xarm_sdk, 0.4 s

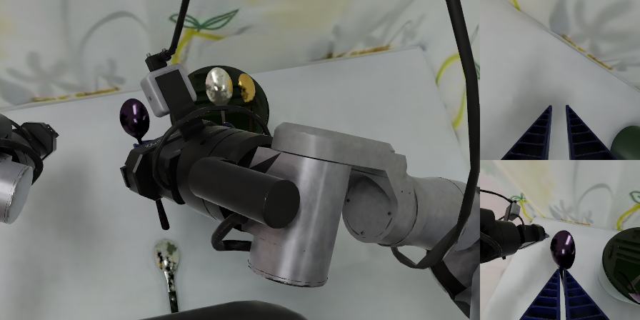R 387 10 292, 58 52 -62, 40 -85 -34, 8. L 487 197 114, 50 4 -86, 47 -85 24, 21. Camera 134 -59 878, 34 -7 -94, -19 -98 1
right.set_servo_cartesian([387.2, 10.4, 292.5, -151.7, -44.9, 4.6])
right.set_gripper_position(62)
left.set_servo_cartesian([486.6, 197.1, 114.3, 164.6, -26.5, 36.2])
left.set_gripper_position(175)

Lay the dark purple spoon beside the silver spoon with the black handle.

right.set_servo_cartesian([358.4, 28.9, 256.5, -151.1, -36.7, 5.1])
right.set_gripper_position(0)
left.set_servo_cartesian([494.2, 202.2, 115.1, 164.6, -27.2, 37.8])
left.set_gripper_position(173)
